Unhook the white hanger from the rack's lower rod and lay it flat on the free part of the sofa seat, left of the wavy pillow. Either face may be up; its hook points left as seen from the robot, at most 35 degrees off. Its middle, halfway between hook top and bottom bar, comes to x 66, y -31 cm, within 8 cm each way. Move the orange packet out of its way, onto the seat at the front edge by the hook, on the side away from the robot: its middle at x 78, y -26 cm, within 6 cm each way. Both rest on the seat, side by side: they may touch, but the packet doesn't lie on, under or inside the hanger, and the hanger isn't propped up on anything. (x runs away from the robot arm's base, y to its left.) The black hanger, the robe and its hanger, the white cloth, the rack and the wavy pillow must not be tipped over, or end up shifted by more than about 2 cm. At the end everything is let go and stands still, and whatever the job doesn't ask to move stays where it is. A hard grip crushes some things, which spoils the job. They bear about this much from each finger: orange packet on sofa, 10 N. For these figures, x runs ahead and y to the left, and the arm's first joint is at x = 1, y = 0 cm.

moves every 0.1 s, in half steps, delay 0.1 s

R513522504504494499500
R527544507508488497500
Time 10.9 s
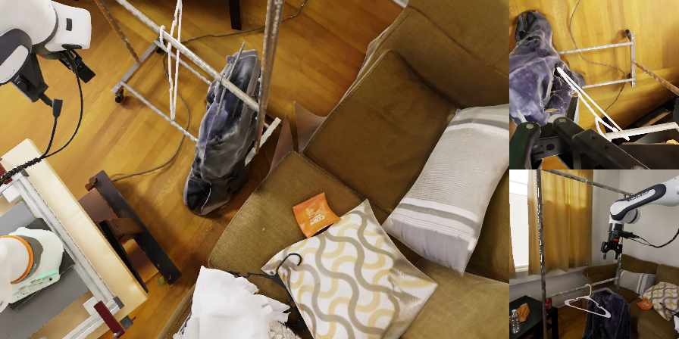C583 R404713335490599508430488571088e348631228

R540568511514482494500
R551584511518478496500
R551588511518478496500
R552586510520478494493
R551584511520476494493
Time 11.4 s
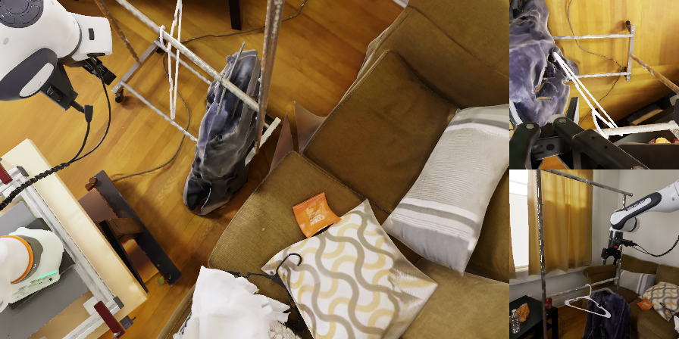C583 R410723337492599513424485563088e351631231

R548580511520476494495
R550582510520476494500
R551582511521478493500
R551580511521478493500
R554582511520478491495
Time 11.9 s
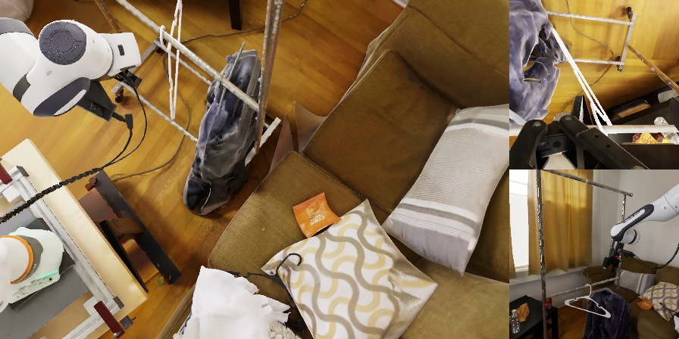C583 R419739340492597523415481550081e357632236

R554582511520476491495
R554580511518476493495
R555582513518476493500
R557584514520476491500
R557580517518478490500
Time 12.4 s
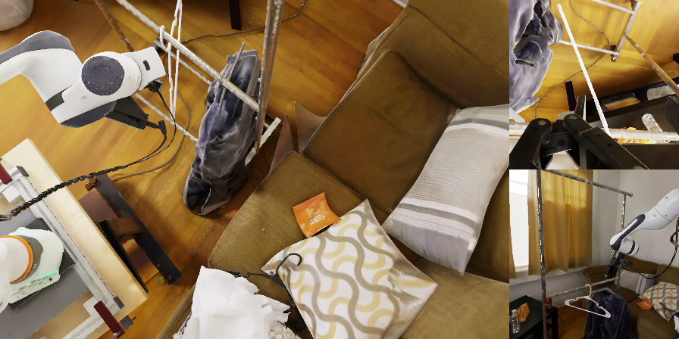C583 R428756342490593534408478533076e366636244

R557582522518478490494
R555582530518478490494
R551582534520478491500
R545584539520478491500
R540588545517480491500
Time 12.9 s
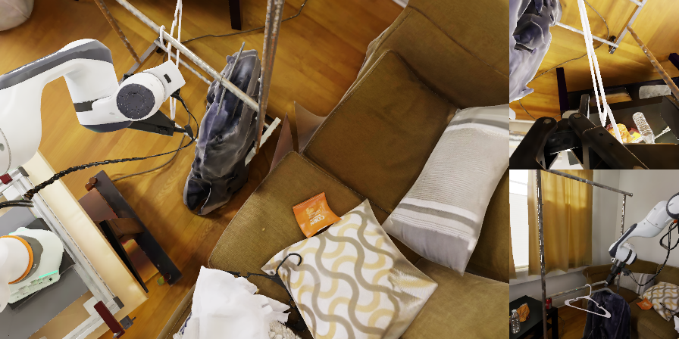C583 R435770343489590542404479520070e375641252

R537586548517480491500
R524582555516482493492
R517576557516486493492
R512564554513490493495
R511554548510492493500
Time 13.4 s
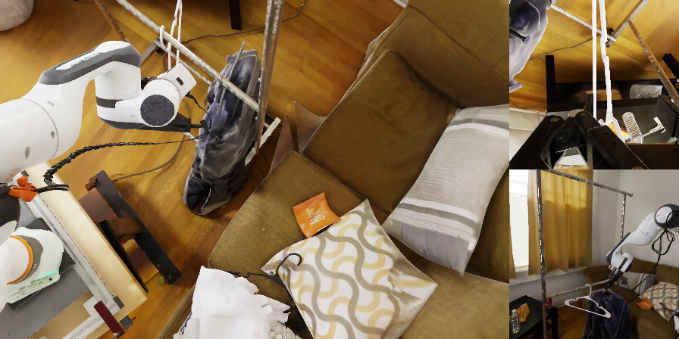C583 R438787350485586549402480506061e388651260

R511536537508494494500
R511528531507496496500
R513522527507496496500
R513518524506496494500
R510518521506498494500
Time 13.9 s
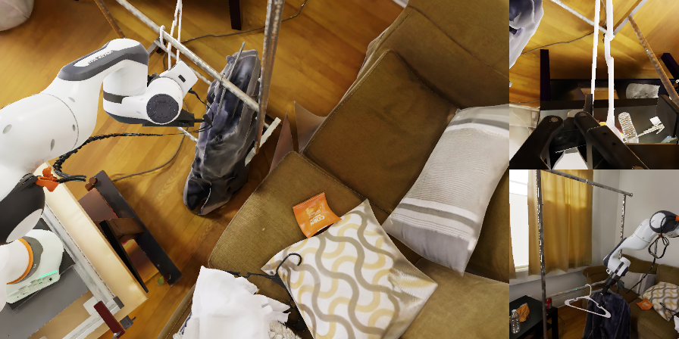C583 R437794355484585551402481501062e393657264

R509516520506498494500
R509516520506498494500
R510516518504498496500
R510514516504498496500
R510508513
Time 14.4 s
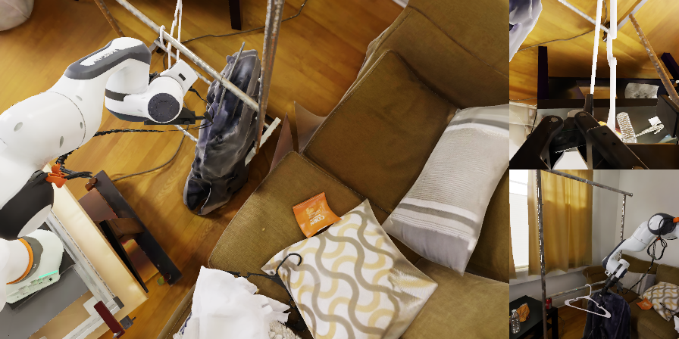C583 R437797358484584552402482499062e395660265

R510504510
R511500508
R511498506
R511498506
R509500506
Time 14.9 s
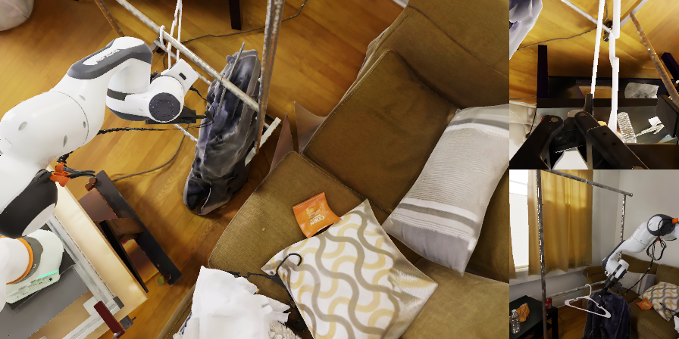C583 R437798358484584552402482499062e396661266

R506500503
hold
hold
hold
hold
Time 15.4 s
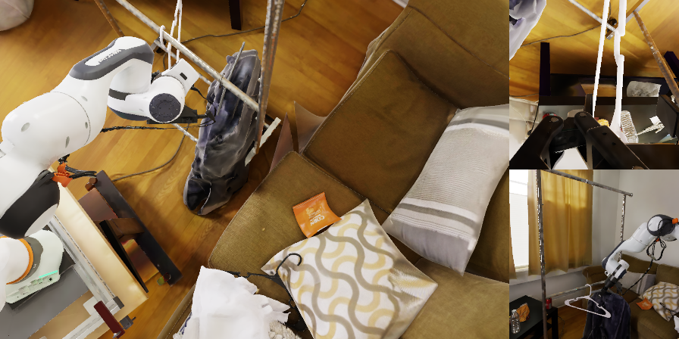C583 R438798359485584553401483498062e397661266

R497516508500500500489
R494530517500500497489
R492542523500500497484
R492546525500498497492
R493542524500498497494
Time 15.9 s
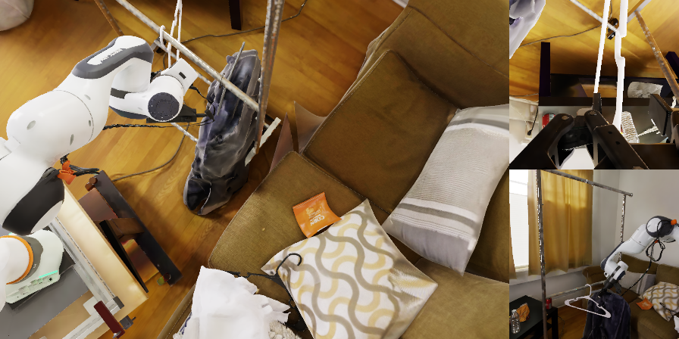C583 R437801361486584553401484498046e398664267

R499528518
R500522517500500497491
R500518514499500499491
R497516514499500499494
R497518514
